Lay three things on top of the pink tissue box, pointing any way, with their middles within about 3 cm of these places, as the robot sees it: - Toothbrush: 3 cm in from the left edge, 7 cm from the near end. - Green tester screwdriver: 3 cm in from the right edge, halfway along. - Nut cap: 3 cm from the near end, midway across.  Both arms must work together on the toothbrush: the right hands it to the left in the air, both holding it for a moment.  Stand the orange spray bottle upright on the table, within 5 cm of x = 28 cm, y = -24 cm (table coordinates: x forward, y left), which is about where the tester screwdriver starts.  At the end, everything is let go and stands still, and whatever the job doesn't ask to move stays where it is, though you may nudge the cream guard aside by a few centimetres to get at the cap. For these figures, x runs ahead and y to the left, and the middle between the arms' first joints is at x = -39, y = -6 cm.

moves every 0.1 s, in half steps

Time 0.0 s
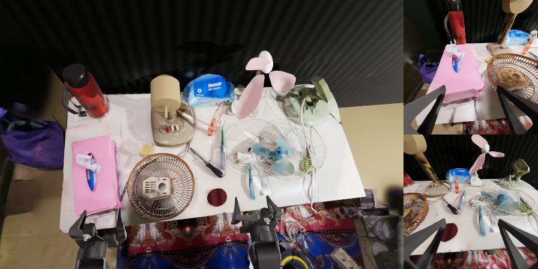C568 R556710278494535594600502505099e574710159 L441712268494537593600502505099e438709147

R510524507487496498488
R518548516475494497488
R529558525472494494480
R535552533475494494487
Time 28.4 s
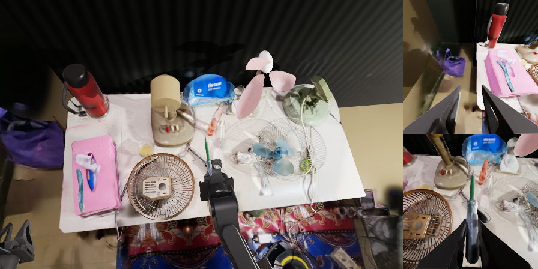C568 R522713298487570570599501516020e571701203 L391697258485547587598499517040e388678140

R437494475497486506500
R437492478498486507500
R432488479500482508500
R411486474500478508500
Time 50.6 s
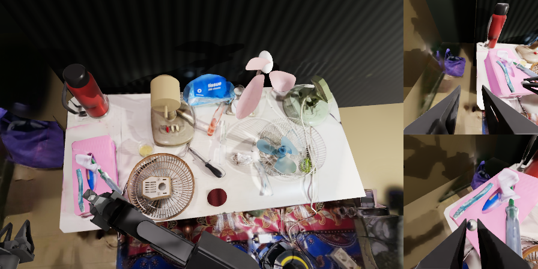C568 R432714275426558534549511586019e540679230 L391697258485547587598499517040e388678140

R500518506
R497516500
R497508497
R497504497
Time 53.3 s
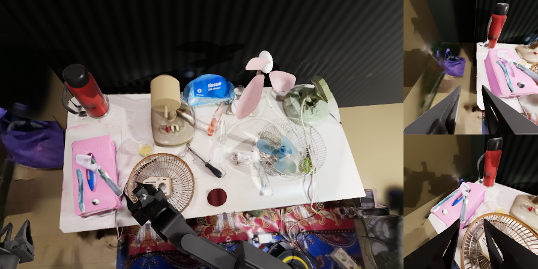C568 R464701283431540560568508573044e568687224 L391697258485547587598499517040e388678140

R552508514501510501505
R562508518503512503505
R580514523501514501500
R566518520499512499500
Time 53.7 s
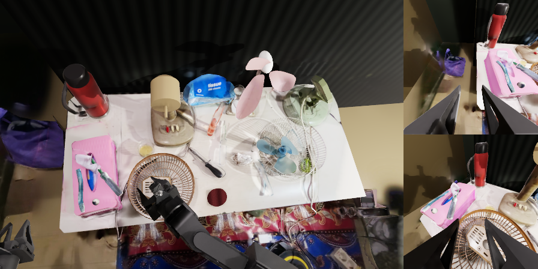C568 R475702287435538566573508568048e574688221 L391697258485547587598499517040e388678140

R559514515500512500506
R562510515501512501506e533514471
R573512518500512503500
R565516518500512500500
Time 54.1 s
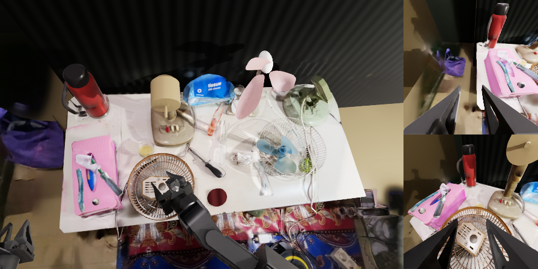C568 R485703291440536571578508562053e580689218 L391697258485547587598499517040e388678140

R563516517500512500505
R563512517501512501505
R575514520501514501500
R565516515499512499500
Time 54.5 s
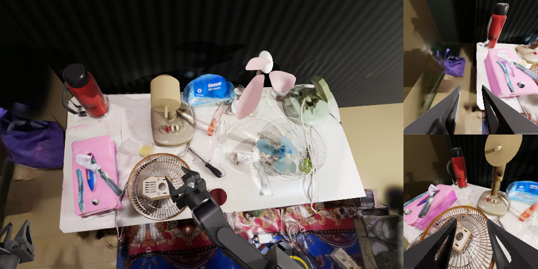C568 R496703296445534576582506557057e585688216 L391697258485547587598499517040e388678140

R561518517497512500506
R560514519500512503506
R577520525500514503500
R565524518497512500500
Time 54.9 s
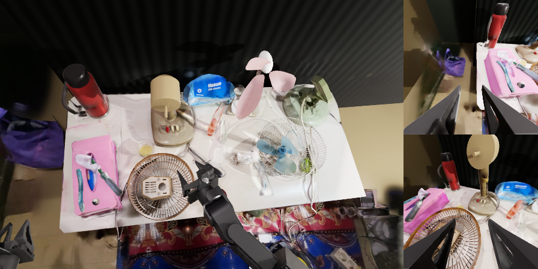C568 R506703301449531581586507551062e590688214 L391697258485547587598499517041e388678140

R560528528496514499500e513506485
R553522538497514500500
R561524546499516501500
R553522555500514500500
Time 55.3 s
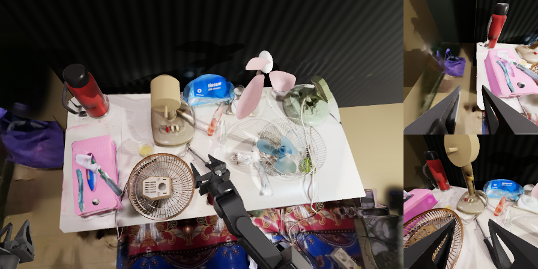C568 R516706307456531584590507544062e591687214 L391697258485547587598499517041e388678140

R551518565499516501500
R548506576501518501500
R527496551501512501500
R525502549500510503500
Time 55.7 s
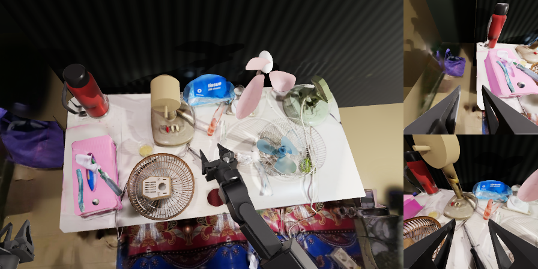C568 R523708318463530588593507536062e589685218 L391697258485547587598499517041e388678140

R530508557500512503500
R541508574501518501500
R535504580503518503500
R530512577500518503500
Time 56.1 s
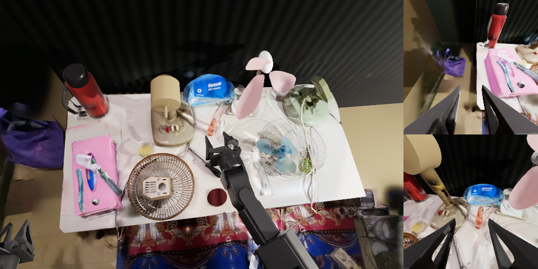C568 R528708331471527592596508528062e584682224 L391697258485547587598499517041e388678140

R523514561499516501500
R517514555499516501500
R513516551500516503500
R508516548499516504500e444480532
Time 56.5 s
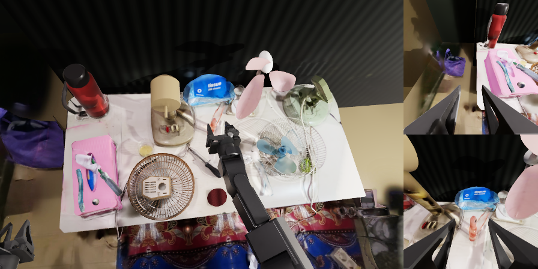C568 R530710342480525595598509518062e575678231 L391697258485547587598499517041e388678140

R505512531497510503500
R507512524497508500500
R511510523500508500500
R509506527500510500500
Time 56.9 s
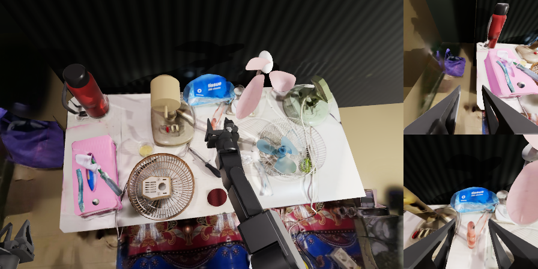C568 R530712347485525596599510513062e568675235 L391697258485547587598499517041e388678140

R501504521500506500500
R500504517500506500500
R507506516499506501500
R505508517499506501500
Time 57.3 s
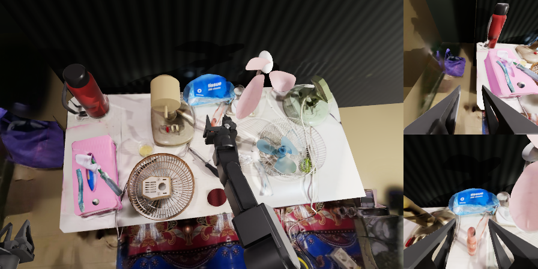C568 R530712350487524596599510511062e563671238 L391697258485547587598499517041e388678140

R505504517499506501500
R503504511
R504504504
R507504502
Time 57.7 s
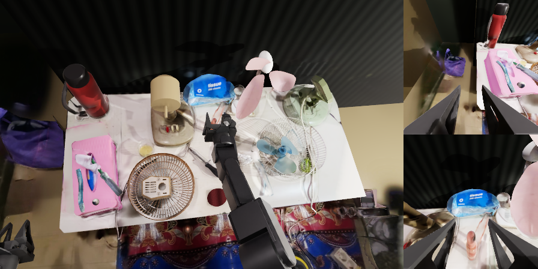C568 R530713352489525596599509509062e560668240 L391697258485547587598499517041e388678140

R506502500
hold
hold
R500514494492500500500
R497526489480498500500
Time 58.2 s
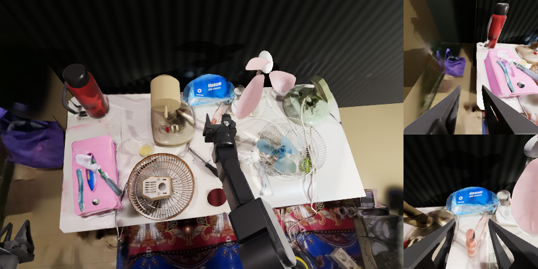C568 R529715351489529595599510509062e560668240 L391697258485547587598499517041e388678140

R497516491489498500500
R494510494493498501500
R499526490486498500500
R500526489487498498500
